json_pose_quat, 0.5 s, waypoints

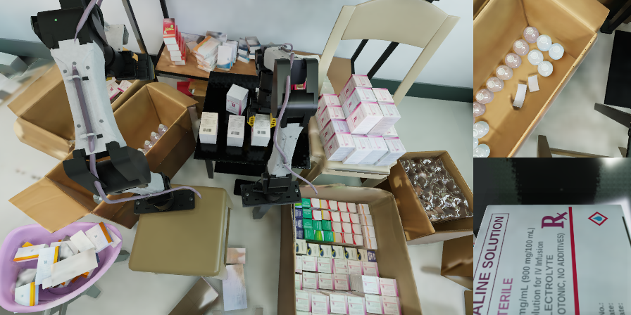R 243 -171 85, -45 9 -89, -15 -99 -3, 54. L 278 223 315, 47 -2 -88, 0 -100 2, 94. Camera -202 -8 790, 41 -8 -91, -9 -99 4
{"right": {"position": [0.243, -0.171, 0.085], "rotation": [0.032, -0.969, 0.068, 0.236], "gripper": 0.054}, "left": {"position": [0.278, 0.223, 0.315], "rotation": [0.011, 0.970, 0.000, 0.244], "gripper": 0.094}}

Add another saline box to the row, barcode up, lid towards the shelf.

{"right": {"position": [0.246, -0.174, 0.077], "rotation": [0.026, -0.969, 0.082, 0.230], "gripper": 0.014}, "left": {"position": [0.278, 0.222, 0.315]}}
